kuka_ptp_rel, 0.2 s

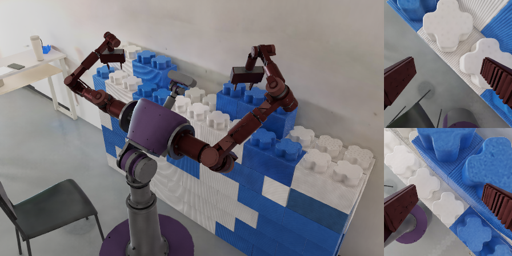R joints 92 66 -18 -75 129 76 4, 659 -153 1168, 31 34 -89, 72 -70 -1, 77. L joints -81 2 0 -100 -75 110 -49, 529 793 1057, 30 31 -90, 71 -71 -1, 78. Base. Camera -781 -1003 2030, 63 53 -56, 64 -77 0

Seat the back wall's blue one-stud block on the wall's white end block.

R: PTP_REL {A1 -2.78, A2 5.20, A3 0.40, A4 5.79, A5 -0.60, A6 -0.58, A7 -0.30}
R: GRIP(77.9)
L: GRIP(78.3)
SET_base({forward 0.0, left 0.0, turn_left 0.06})
